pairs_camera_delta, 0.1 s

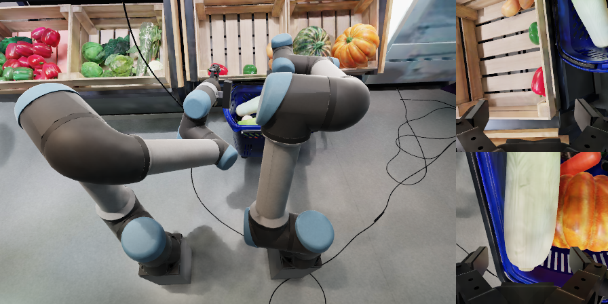R 274 -215 1125, 27 67 69, 11 -74 67, 82. L -40 -273 984, 18 -48 86, -8 86 50, 85. Camera 1271, -1 -54 -84

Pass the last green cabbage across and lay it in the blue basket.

R: position x=+11 y=-22 z=-55 rotation rx=+0.6 ry=-3.9 rz=+1.0 grip=-1 | L: grip=+1
